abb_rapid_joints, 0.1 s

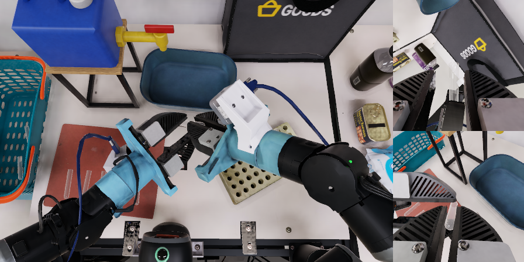R joints 31 68 -55 36 37 -29, 260 -27 377, 42 68 -61, 72 -65 -23, 9. L joints -56 70 -30 -29 -24 -115, 263 -1 349, 71 -66 -25, 63 45 64, 31. Camera 112 -23 849, 28 0 -96, 0 -100 0
T_ROB_R: MoveAbsJ [30.8,68.5,-54.9,36.0,37.2,-29.0], vmax, fine, tool0;
T_ROB_R: g_MoveTo 9.5;
T_ROB_L: MoveAbsJ [-56.4,70.2,-29.6,-29.1,-23.7,-115.1], vmax, fine, tool0;
T_ROB_L: g_MoveTo 31.2;

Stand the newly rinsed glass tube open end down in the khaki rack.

T_ROB_R: MoveAbsJ [29.7,68.0,-55.2,36.2,38.4,-29.4], vmax, fine, tool0;
T_ROB_R: g_MoveTo 0.0;
T_ROB_L: MoveAbsJ [-56.8,69.0,-29.2,-30.6,-23.7,-113.5], vmax, fine, tool0;
T_ROB_L: g_MoveTo 32.1;
